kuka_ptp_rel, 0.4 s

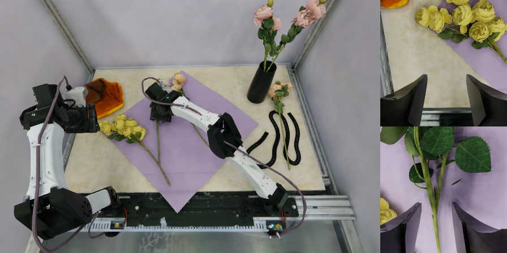R joints 49 151 140 -48 6 48, 398 158 26, 40 32 -86, 3 -94 -34, 41. L joints 22 69 70 -58 12 17, 264 380 198, 56 0 -83, 0 -100 1, 56. Camera -112 -20 851, 49 3 -87, 0 -100 -3

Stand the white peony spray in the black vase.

R: PTP_REL {A1 0.03, A2 -0.14, A3 -0.28, A4 0.19, A5 -0.02, A6 0.05}
R: GRIP(41.9)
L: GRIP(54.9)
